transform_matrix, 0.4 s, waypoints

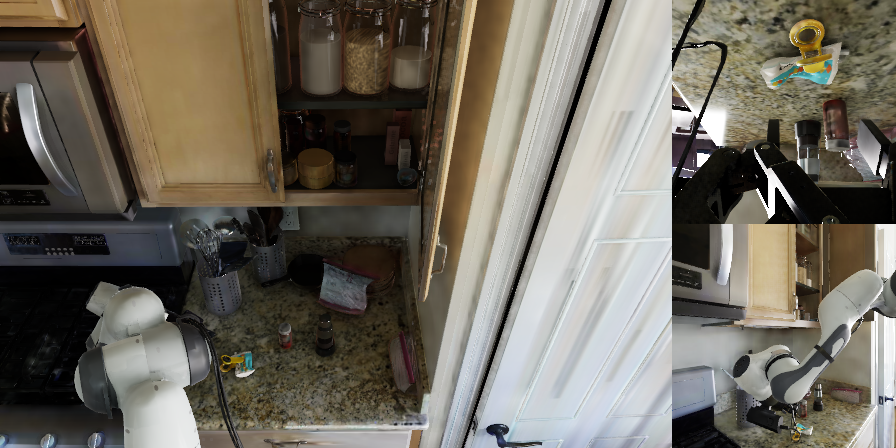R 615 139 116, 9 -73 -68, 99 14 -2, 60. Camera -247 -249 1290, 77 3 -64, 4 -100 0
matrix: -0.105 0.990 0.091 0.615 0.669 0.138 -0.730 0.139 -0.736 -0.015 -0.677 0.116; gripper: 0.060

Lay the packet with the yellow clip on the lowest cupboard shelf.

matrix: -0.060 0.995 0.081 0.624 0.611 0.100 -0.785 0.105 -0.789 0.003 -0.614 0.032
